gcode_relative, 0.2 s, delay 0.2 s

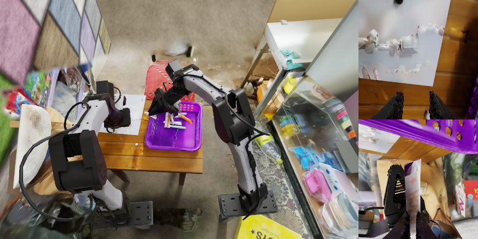R 349 109 138, -30 81 -50, -94 -34 1, 8. L 347 224 76, 24 -14 -96, 1 -99 15, 26. Camera -105 24 855, 50 -3 -87, -8 -100 -1

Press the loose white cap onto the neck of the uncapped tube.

T1 G91 G1 X0.0 Y0.0 Z0.0 A0.0 B0.0 C0.0 S1.6
T2 G91 G1 X-27.0 Y-5.5 Z-10.0 A1.1 B-6.0 C-4.5 S26.9
